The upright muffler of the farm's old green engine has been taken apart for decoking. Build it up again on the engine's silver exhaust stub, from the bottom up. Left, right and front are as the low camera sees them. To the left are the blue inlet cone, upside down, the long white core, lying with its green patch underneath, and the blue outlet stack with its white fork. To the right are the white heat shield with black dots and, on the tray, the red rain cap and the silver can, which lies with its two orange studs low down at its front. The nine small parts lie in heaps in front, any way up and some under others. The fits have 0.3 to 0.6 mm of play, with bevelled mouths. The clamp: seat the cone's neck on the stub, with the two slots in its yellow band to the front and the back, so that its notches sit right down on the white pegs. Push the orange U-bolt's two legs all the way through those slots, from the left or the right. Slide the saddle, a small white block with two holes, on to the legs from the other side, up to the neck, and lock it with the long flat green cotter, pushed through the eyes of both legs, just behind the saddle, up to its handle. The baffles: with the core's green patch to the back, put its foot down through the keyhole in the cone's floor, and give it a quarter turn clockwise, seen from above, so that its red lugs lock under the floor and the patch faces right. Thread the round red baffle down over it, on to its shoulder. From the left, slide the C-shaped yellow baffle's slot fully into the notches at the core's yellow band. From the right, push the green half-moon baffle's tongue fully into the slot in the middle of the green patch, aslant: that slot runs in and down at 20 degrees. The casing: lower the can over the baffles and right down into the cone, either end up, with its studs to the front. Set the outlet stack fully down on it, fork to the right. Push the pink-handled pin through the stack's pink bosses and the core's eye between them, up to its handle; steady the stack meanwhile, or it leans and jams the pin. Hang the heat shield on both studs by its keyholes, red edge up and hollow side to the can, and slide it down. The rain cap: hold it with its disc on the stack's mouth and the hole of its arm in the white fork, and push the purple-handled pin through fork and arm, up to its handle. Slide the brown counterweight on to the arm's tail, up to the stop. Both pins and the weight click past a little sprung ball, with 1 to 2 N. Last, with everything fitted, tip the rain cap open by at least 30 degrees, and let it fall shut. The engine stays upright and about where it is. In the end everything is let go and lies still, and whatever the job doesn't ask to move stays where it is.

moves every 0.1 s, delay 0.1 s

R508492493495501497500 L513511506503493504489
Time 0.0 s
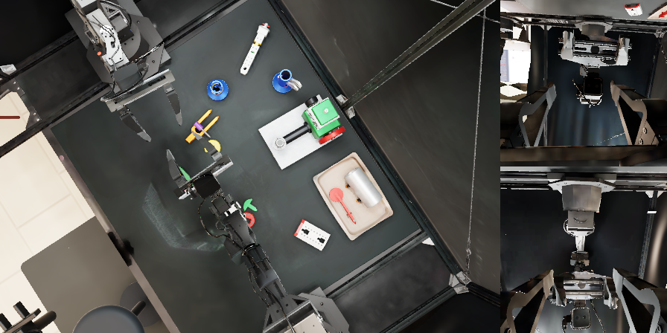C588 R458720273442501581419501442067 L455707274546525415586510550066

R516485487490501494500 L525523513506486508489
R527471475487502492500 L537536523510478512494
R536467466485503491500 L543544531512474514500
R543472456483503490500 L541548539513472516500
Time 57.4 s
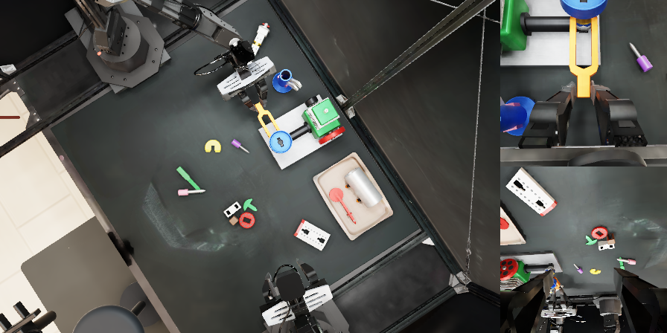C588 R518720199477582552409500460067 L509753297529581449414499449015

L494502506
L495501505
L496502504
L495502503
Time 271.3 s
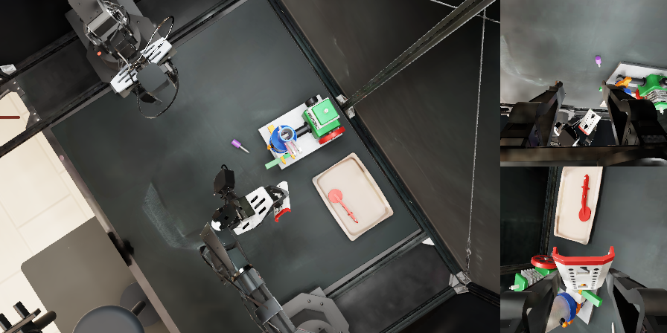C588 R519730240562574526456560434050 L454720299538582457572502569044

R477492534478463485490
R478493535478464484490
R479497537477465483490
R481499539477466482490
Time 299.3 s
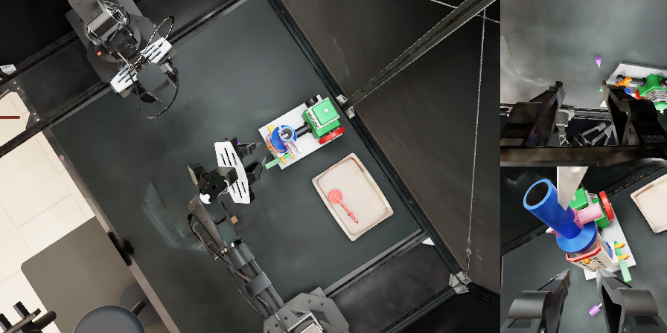C588 R510719265547574549514548413029 L454720299538582457572502569044

R514508471511530537500
R513518463506533536500
R514523459501535535500
R514528456497537532500
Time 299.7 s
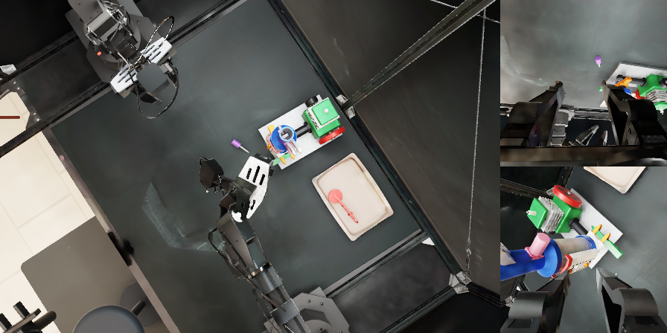C588 R513722254529586543457552426029 L454720299538582457572502569044

R516529455495539531500
R517528457493541529500
R517526460492542527500
R519524465492543526500
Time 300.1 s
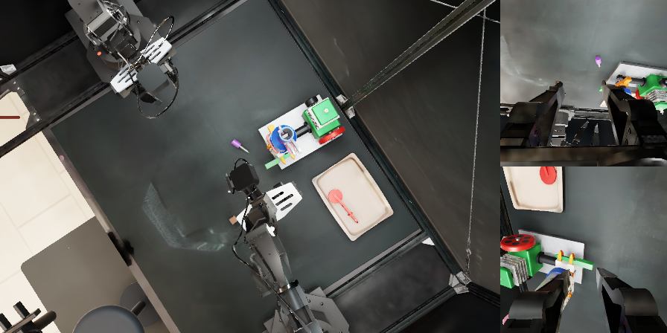C588 R518729239513595528413524458029 L454720299538582457572502569044

R520520469493544525500
R522517476493545523500
R523515480493546522500
R526514486494547521500
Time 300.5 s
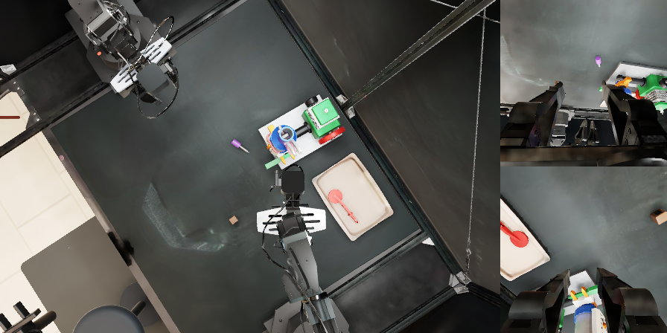C588 R525733231497598519401495511029 L454720299538582457572502569044

R528512490495547520500
R532511495496547518500
R535511498496548517500
R538512500496548517500
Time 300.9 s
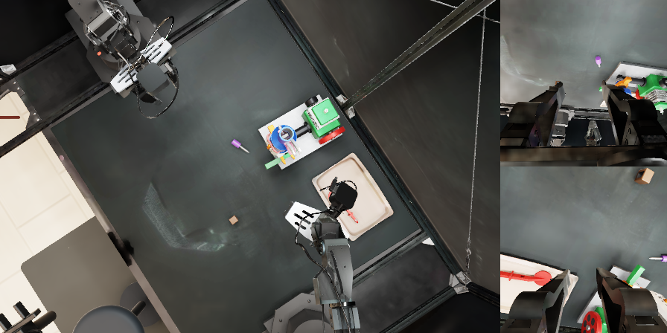C588 R535734229488597521422478558029 L454720299538582457572502569044

R540513500497548517500
R542516500496548516500
R542518500496548515500
R541523498494548516500
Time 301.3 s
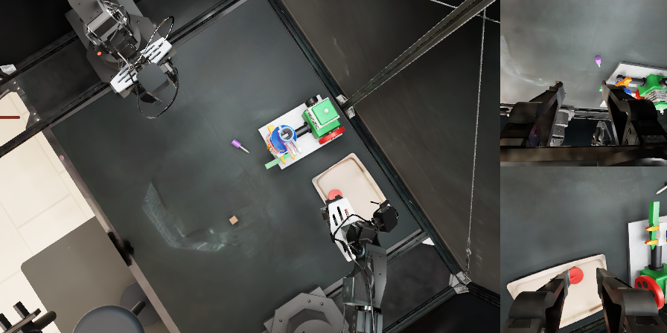C588 R550735230484595528473468591029 L454720299538582457572502569044

R540528496492548517500
R537535492490547518500
R535539490489547518500
R531542487488544518500
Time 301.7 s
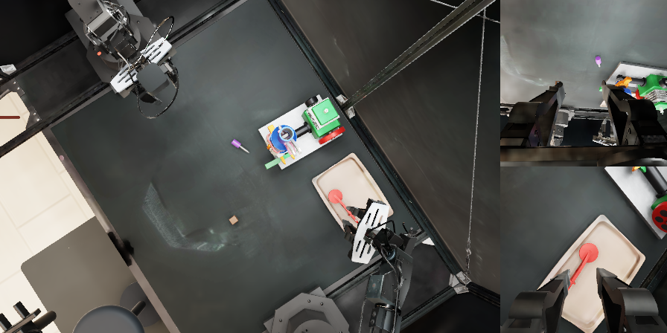C588 R567743229483593532542477588029 L454720299538582457572502569044

R528544485487541517500
R519537486489531514500
R512529488492521510500
R505520492495510506500
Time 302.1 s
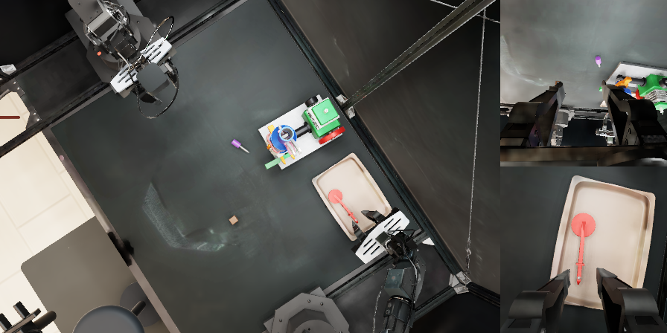C588 R575753225482594530575494566029 L454720299538582457572502569044

R501515494496505504500
R499512495497503503500
R499512495497502503500
R499511494497502503500
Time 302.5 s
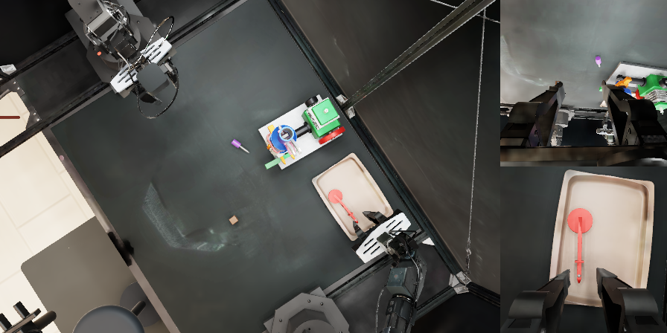C588 R575754225481594530577495564029 L454720299538582457572502569044

R499511494497502503500
R499508496498501502500
R499505497
R499503499
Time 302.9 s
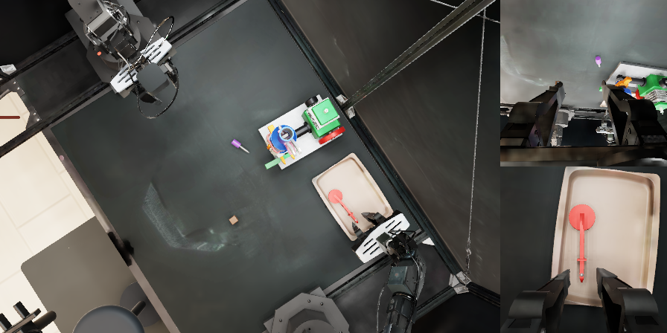C588 R575756224480594528578498563029 L454720299538582457572502569044

R500502499
hold
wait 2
R499506500
R498512501
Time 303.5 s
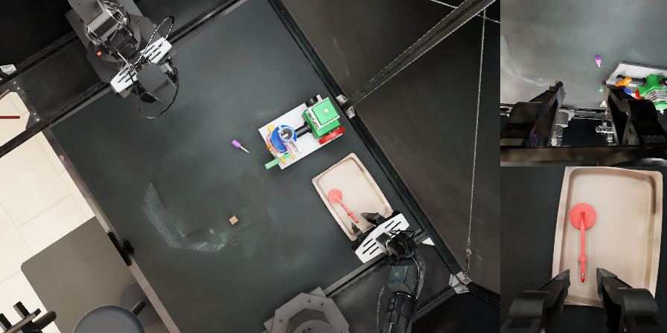C588 R575757223479594528578499562029 L454720299538582457572502569044

R498510501
R498510501
R498510501
R498510501
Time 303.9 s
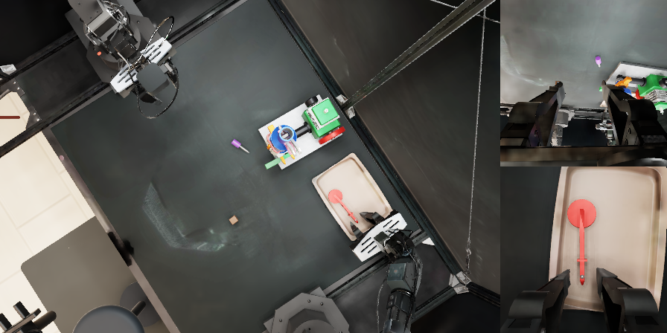C588 R575761224480594528579499562029 L454720299538582457572502569044

R498507501
R498506501
R497507501
R497508501
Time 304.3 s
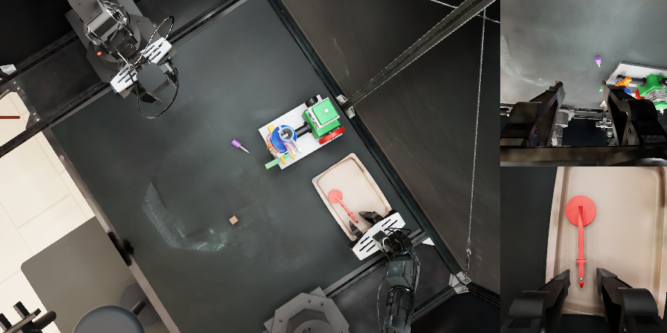C588 R575764224480594528579499562029 L454720299538582457572502569044

R497505501
R497504501
R496504501
R496503500
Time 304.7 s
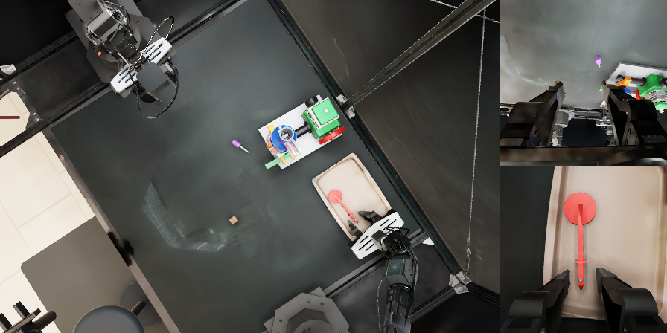C588 R575766224480594528579499561029 L454720299538582457572502569044

R496501500
R496500500
R496500501
R497500501
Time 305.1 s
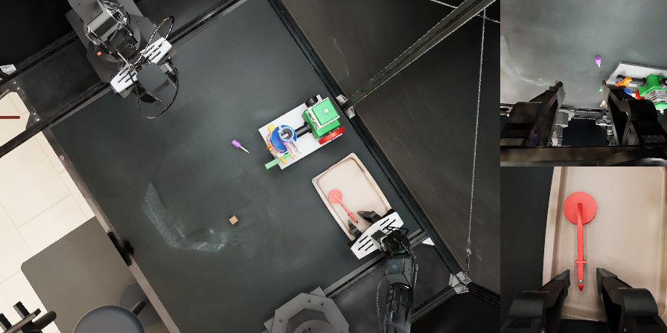C588 R575766224480594528579499561029 L454720299538582457572502569044

R497501501
R497501501
R497501501
R497501500
R497501500
R497501500
R497501500
R497501500
R497501500
R497501500500499500472
R497501500500499500472
R498501500500499499486
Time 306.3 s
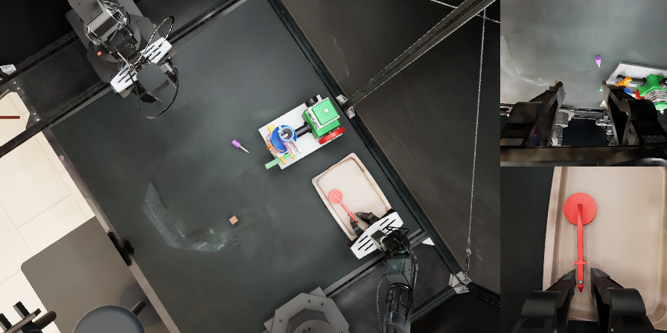C588 R575766224479594529579499561006 L454720299538582457572502569044

R498501500
R498501499
hold
hold
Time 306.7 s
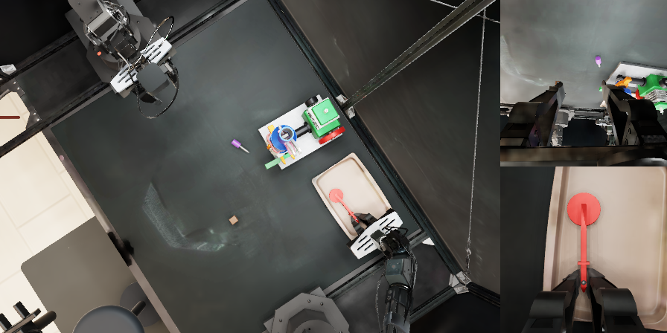C588 R575766224480594528579498562006 L454720299538582457572502569044

R498501500
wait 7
R498501500
R498501500
hold
hold
R499492500
R499484500
R500470506
R503459514503500498496
R505447531507500496496
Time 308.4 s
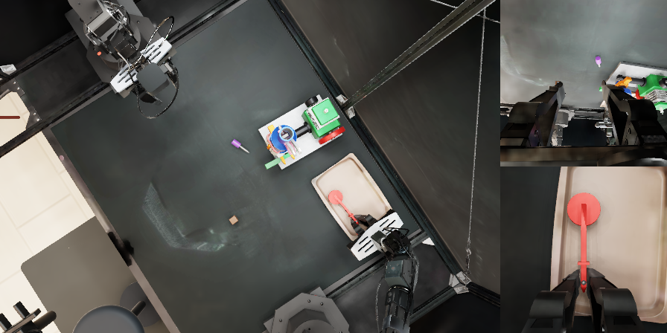C588 R574760224479594526578500562006 L454720299538582457572502569044

R506441543509500495496
R501433552510500495496
R496428554511500495496
R488424552511501496496
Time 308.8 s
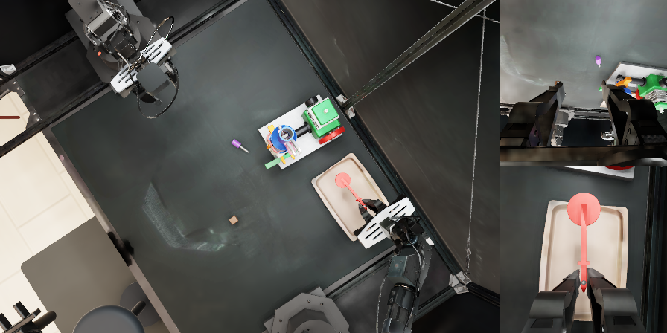C588 R575744237483593533578493562006 L454720299538582457572502569044

R482422548510501497496
R474421542509501498496
R469420537509502499496
R460422530507503500496
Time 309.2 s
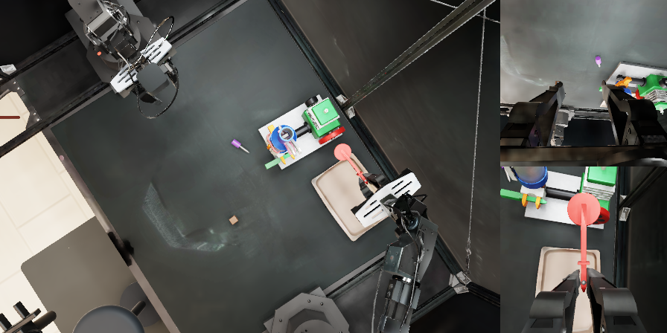C588 R566718255485590541580486559006 L454720299538582457572502569044

R453423523505504502496
R444431513501505503496
R438440505497507504496
R438460496492509503496
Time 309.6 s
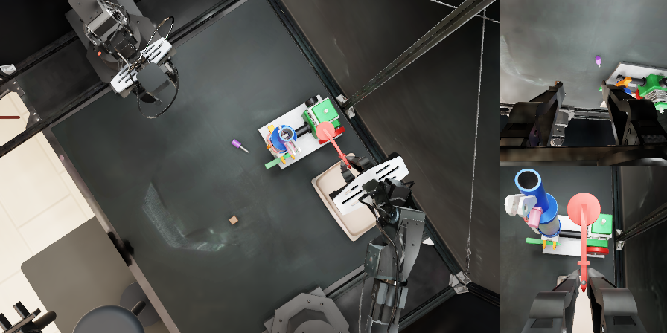C588 R548697261485590542585490552006 L454720299538582457572502569044

R441476490489509503496
R461491490491507501496
R478499494495504500496
R494501498498503500496
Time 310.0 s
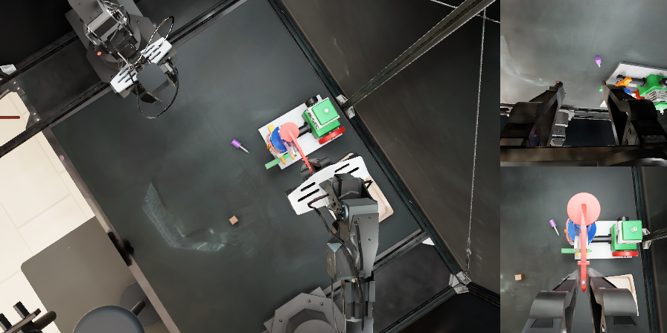C588 R531694258486594532589498546006 L454720299538582457572502569044

R500500500
hold
R500498500
R500497500
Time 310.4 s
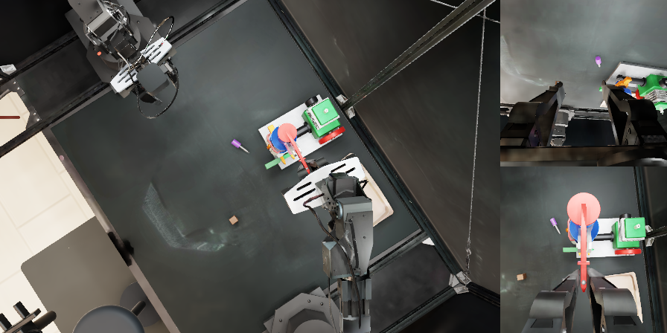C588 R531695258487594531589498545006 L454720299538582457572502569044

R500497500
R500497500
R500497500
R500497500
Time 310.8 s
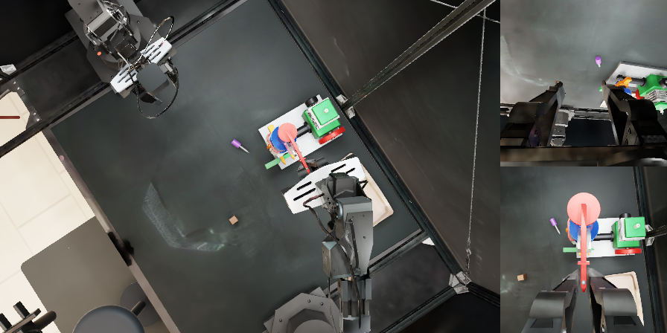C588 R531695258487594531590498544006 L454720299538582457572502569044

R500497500
R500497500
R500497500
R500497500
R500497500
R500498500
R500498500
R500498500
hold
R500499500
R501501500
R501502500
R502502499
R502503499
R502504498
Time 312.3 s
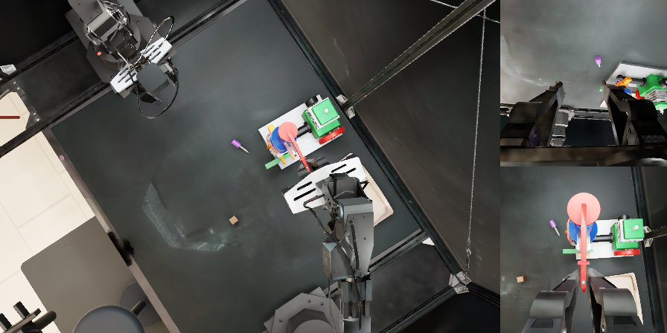C588 R531694258487594533590498544006 L454720299538582457572502569044

R502505498
R501504498
R501506498
R501507499
R501507500
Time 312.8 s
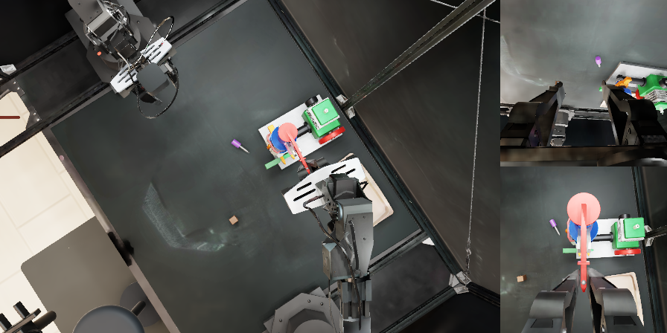C588 R531695258487594532590498544006 L454720299538582457572502569044

R501508500
R502509499
R501509500
R501507500
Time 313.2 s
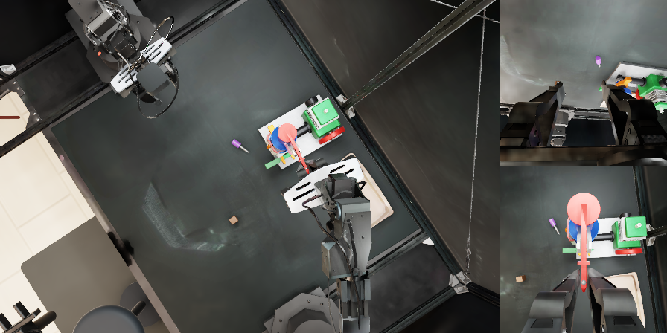C588 R531697258487594532590498544006 L454720299538582457572502569044

R501505499
R501504499
R501502499
R501502500
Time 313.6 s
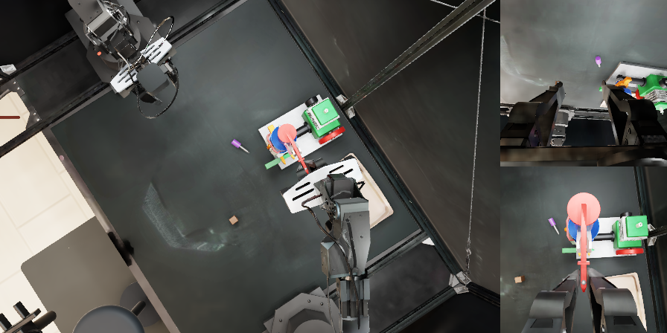C588 R531698258487594532590498544006 L454720299538582457572502569044

R501502499
R501502500
hold
hold
hold
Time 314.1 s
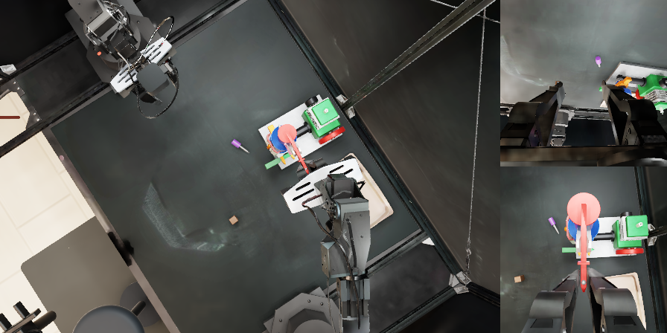C588 R531698258487594532590498544006 L454720299538582457572502569044

R500502500501501500496
R499503500
R499504500
R499504499
R499503500
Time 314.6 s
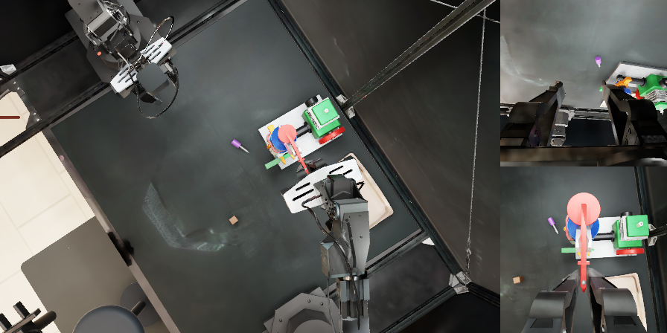C588 R531700258487594532590498544006 L454720299538582457572502569044

R499501500
hold
hold
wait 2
L509507484497501500492
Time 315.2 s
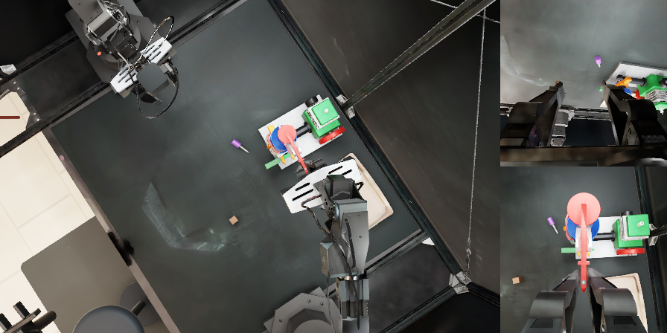C588 R531701258487594532590498544006 L454720299538582457572502569044

L517514467494502499492
L528526453490501498495
L533533447488501498500
L538540452488497496500
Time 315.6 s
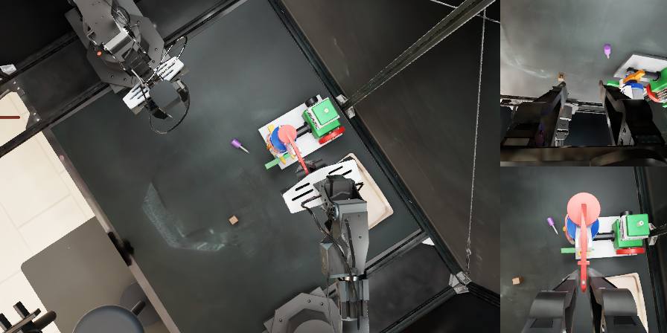C588 R531700258487594533590498543006 L462726283539576448574508567037

L542544459488494495500
L543548473490491492500
L546550485491487490500
L543548501495485488500
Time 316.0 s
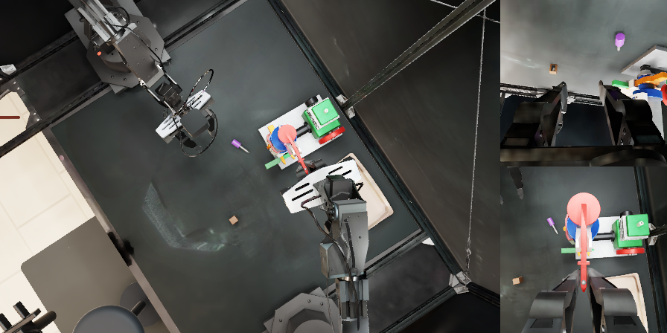C588 R531700258487594533590497543006 L478743271549566444568511573037

L539545512498485487500
L527532516500488490500
L517520515501492492500
L507509510501496496500
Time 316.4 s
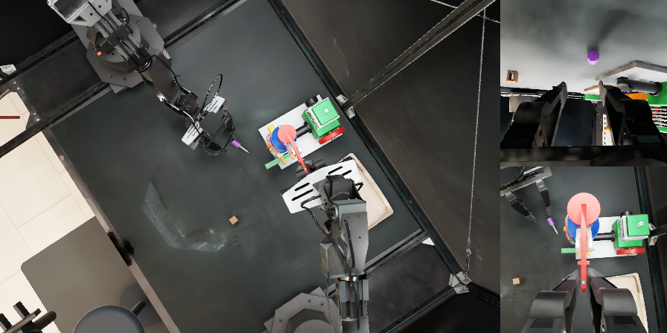C588 R531700258487594533590497543006 L490756274565558451557504582037

L501503506
L498500504
L498499504
L498499503
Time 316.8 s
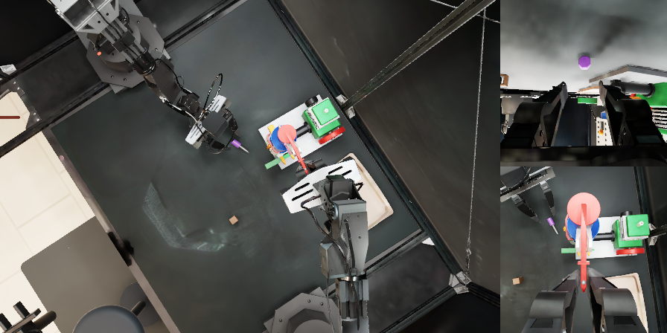C588 R531700258487594533590497543006 L491757274566558452556504583037

L498499503
L498498502
L499497501
L500496500
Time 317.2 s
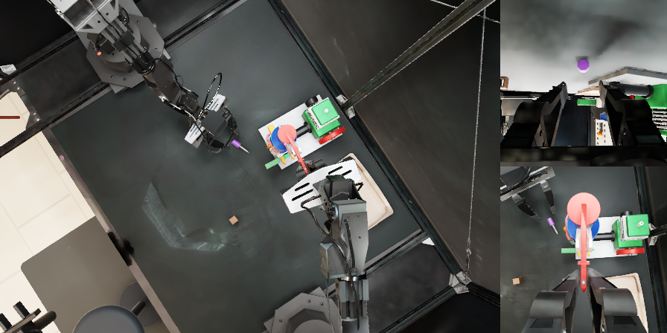C588 R531700258487594533590497543006 L490758275566558453556503583037

L500498500
hold
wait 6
L502506498
L504511497
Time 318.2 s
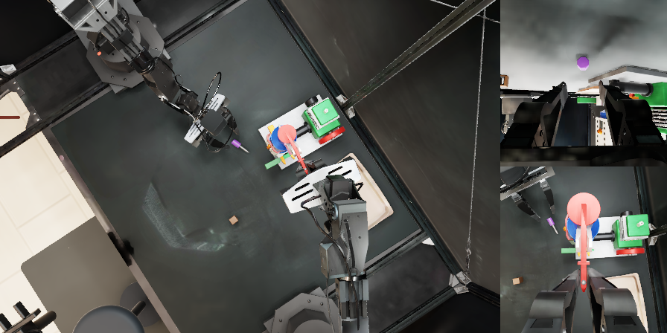C588 R531700258487594533590497543006 L491757275567557452556503583037

L503511497
L504511497
L505511496
L506510495
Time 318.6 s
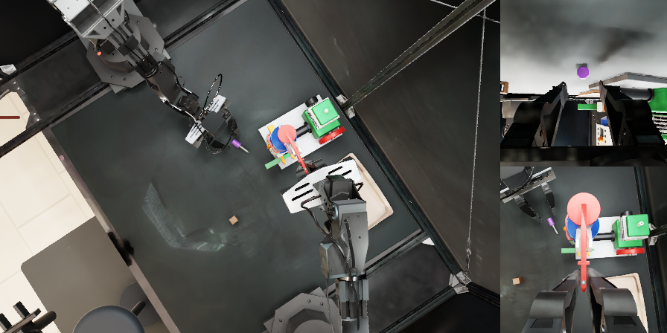C588 R531700258487594533590497543006 L491762275566558453557503582037

L505506495
L505505496
L506506496
L505508495
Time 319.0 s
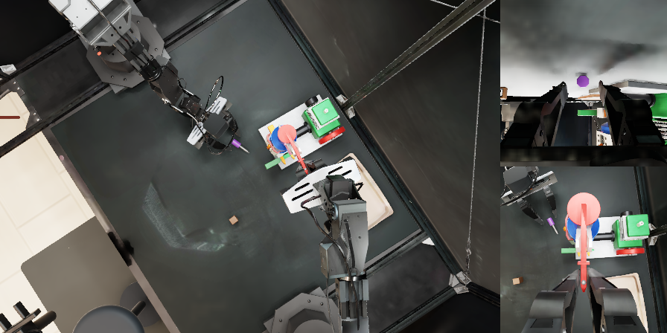C588 R531700258487594533590497543006 L491764275566558453557502582037

L505505495
L505504496
L505504496
L504503496
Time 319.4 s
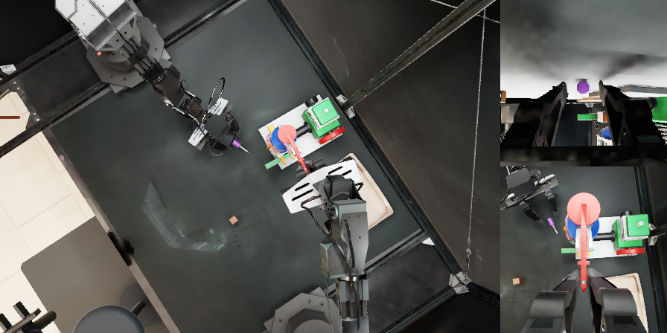C588 R531700258487594533590497543006 L492766274566558453557502582037

L503502497
L503501497
L502502497
L502502497
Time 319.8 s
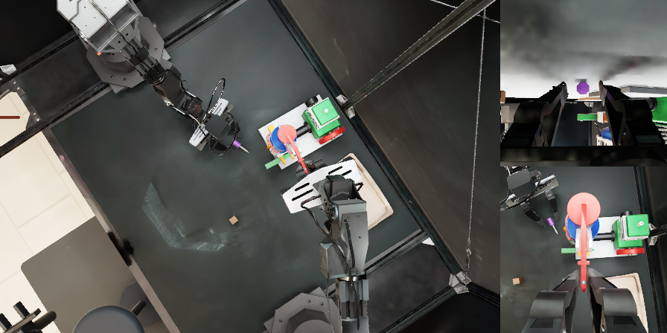C588 R531700258487594533590497543006 L492766274567557452557503582037

L501502499
L500501499
hold
L500501500500500500463
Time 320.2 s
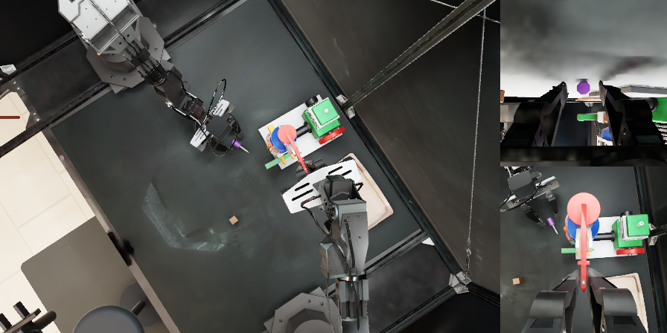C588 R531700258487594533590497543006 L493766273567557452556503583037

L500501500500500500463
L499501501500500500477
L499501501501500500486
L499501501501500500486
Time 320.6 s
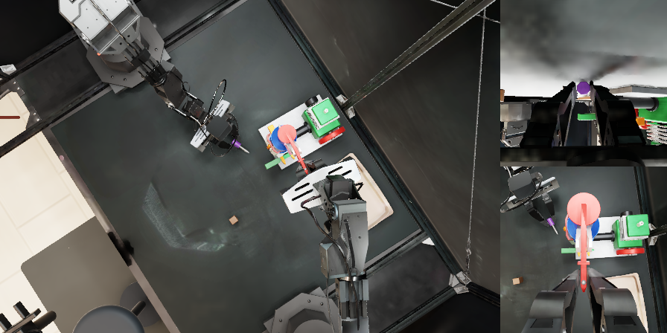C588 R531700258487594533590497543006 L493766273567557452556503583014

L499501501501500500486
hold
hold
L499502501
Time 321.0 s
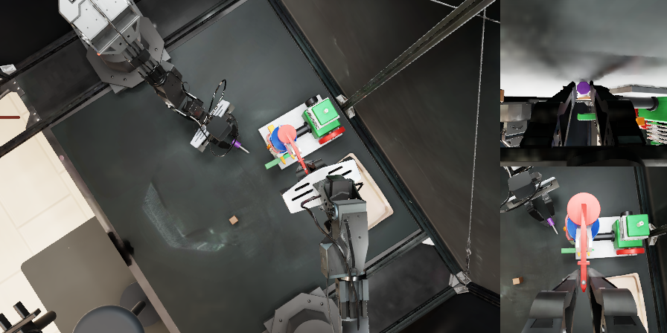C588 R531700258487594533590497543006 L493766273567557452556503583014

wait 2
L500492501
L500483500
L504470496496497499490
L509459490491495497490
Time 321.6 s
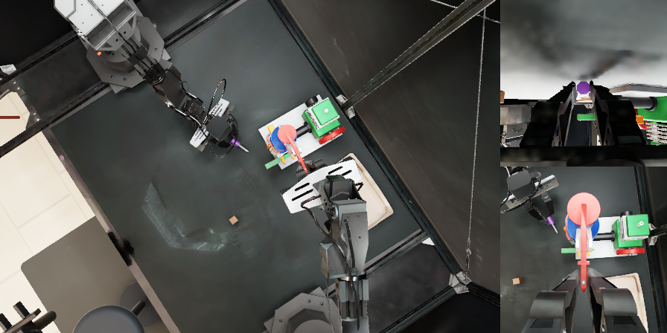C588 R531700258487594533590497543006 L493763274567559454555503584014

L520446476480489495490
L530437465471483493490
L534428460462478492490
L535424460457476492490
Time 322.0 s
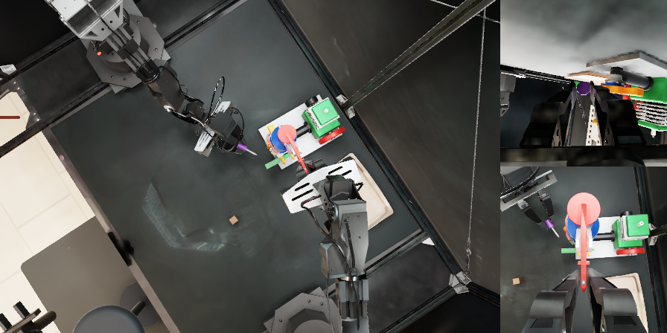C588 R531700258487594533590497543006 L501747266577544454538525589014

L531423465455476493490
L526426471455477493490
L519431477455477494490
L514434481454477495490
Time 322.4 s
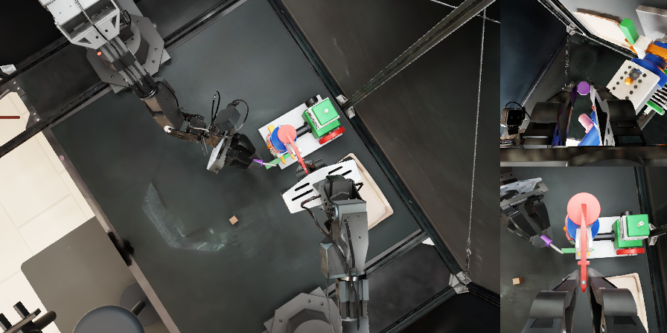C588 R531700258487594533590497543006 L510723257592517464515569571014

L507438487454478496490
L502442491454478496490
L495450495457480497490
L491456498459481498490
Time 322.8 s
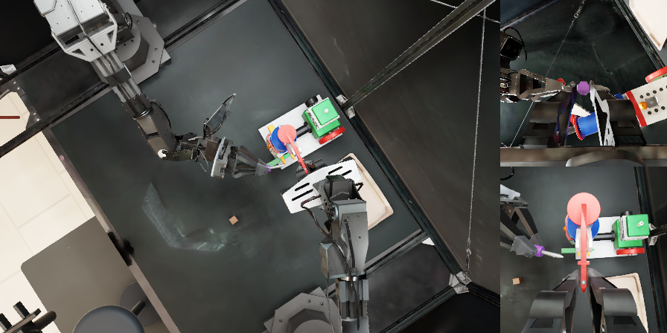C588 R531700258487594533590497543006 L512706254599502487501596526014

L491468498470486498490
L493476498479491498490
L496483497489496498490
L498485498495498498490
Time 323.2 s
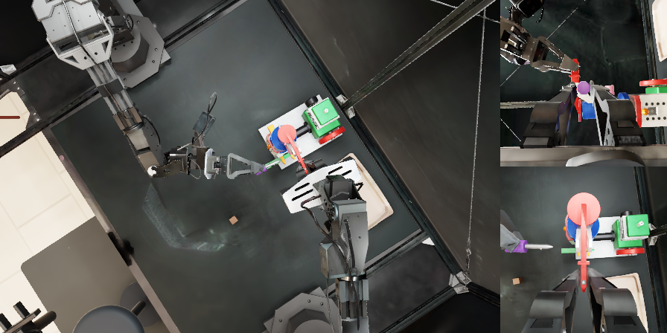C588 R531700258487594533590497543006 L510701255600501500499600499014

L499487497497500498490
L499487496498501497490
L499487495498501497490
L499487495498501497490
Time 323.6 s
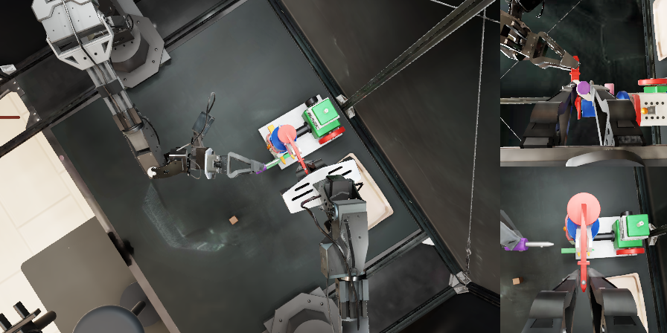C588 R531700258487594533590497543006 L510700255600502501498600498014

L499490497498501497490
L498492498
L499495499
L499496500
